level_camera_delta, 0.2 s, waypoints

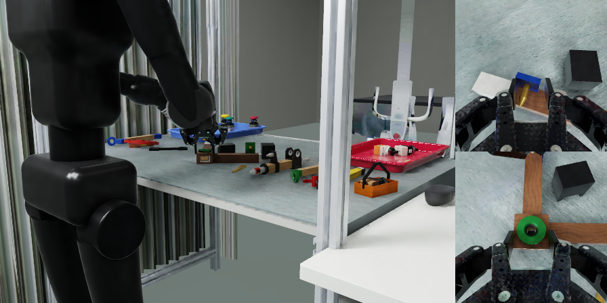R -72 246 1317, -1 82 57, 100 0 2, 50. L -64 238 1480, 71 67 22, 30 0 -95, 37. Camera 289, 0 19 98, 100 1 0

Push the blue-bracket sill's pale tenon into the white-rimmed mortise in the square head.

R502500500500497500458 L494500498499497500499
